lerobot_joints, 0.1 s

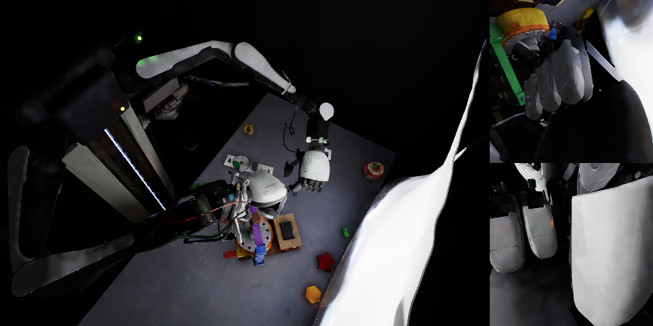R joints 19 -83 73 21 -44 -99, 448 50 294, 2 -2 -100, -42 -91 1, 33, tips 8 100 78, 9 41 83, 20 75 15, 38 74 5, 55 71 -2. L joints 28 -65 114 79 -70 -35, 458 236 147, -55 -52 -66, 69 -72 0, 30, tips 22 -99 76, 22 -42 76, 18 -72 14, 37 -71 3, 52 -70 -7. Camera 555 -161 951, -28 41 -87, 83 56 0
{"right_j1.pos": 19.0, "right_j2.pos": -82.8, "right_j3.pos": 72.6, "right_j4.pos": 20.6, "right_j5.pos": -44.0, "right_j6.pos": -99.4, "right_grip.pos": 33, "right_thumb_x.pos": 8.4, "right_thumb_y.pos": 99.5, "right_thumb_z.pos": 78.3, "right_index_x.pos": 8.9, "right_index_y.pos": 41.0, "right_index_z.pos": 83.4, "right_middle_x.pos": 19.6, "right_middle_y.pos": 74.5, "right_middle_z.pos": 14.5, "right_ring_x.pos": 37.8, "right_ring_y.pos": 73.5, "right_ring_z.pos": 5.3, "right_little_x.pos": 55.3, "right_little_y.pos": 70.6, "right_little_z.pos": -2.3, "left_j1.pos": 27.8, "left_j2.pos": -65.0, "left_j3.pos": 113.7, "left_j4.pos": 78.5, "left_j5.pos": -69.5, "left_j6.pos": -35.4, "left_grip.pos": 32, "left_thumb_x.pos": 22.3, "left_thumb_y.pos": -98.8, "left_thumb_z.pos": 75.7, "left_index_x.pos": 21.9, "left_index_y.pos": -41.8, "left_index_z.pos": 76.5, "left_middle_x.pos": 18.4, "left_middle_y.pos": -72.5, "left_middle_z.pos": 13.9, "left_ring_x.pos": 36.6, "left_ring_y.pos": -71.5, "left_ring_z.pos": 2.5, "left_little_x.pos": 51.6, "left_little_y.pos": -70.2, "left_little_z.pos": -6.6}

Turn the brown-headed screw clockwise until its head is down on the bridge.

{"right_j1.pos": 16.5, "right_j2.pos": -80.3, "right_j3.pos": 70.6, "right_j4.pos": 20.9, "right_j5.pos": -39.1, "right_j6.pos": -98.5, "right_grip.pos": 39, "right_thumb_x.pos": 8.4, "right_thumb_y.pos": 99.3, "right_thumb_z.pos": 78.3, "right_index_x.pos": 9.0, "right_index_y.pos": 41.9, "right_index_z.pos": 83.2, "right_middle_x.pos": 19.6, "right_middle_y.pos": 74.5, "right_middle_z.pos": 14.5, "right_ring_x.pos": 37.8, "right_ring_y.pos": 73.5, "right_ring_z.pos": 5.3, "right_little_x.pos": 55.3, "right_little_y.pos": 70.6, "right_little_z.pos": -2.3, "left_j1.pos": 27.8, "left_j2.pos": -65.0, "left_j3.pos": 113.7, "left_j4.pos": 78.5, "left_j5.pos": -69.5, "left_j6.pos": -35.4, "left_grip.pos": 37, "left_thumb_x.pos": 22.3, "left_thumb_y.pos": -98.4, "left_thumb_z.pos": 75.7, "left_index_x.pos": 21.9, "left_index_y.pos": -41.9, "left_index_z.pos": 76.4, "left_middle_x.pos": 18.4, "left_middle_y.pos": -72.5, "left_middle_z.pos": 13.9, "left_ring_x.pos": 36.7, "left_ring_y.pos": -71.5, "left_ring_z.pos": 2.5, "left_little_x.pos": 51.7, "left_little_y.pos": -70.2, "left_little_z.pos": -6.5}
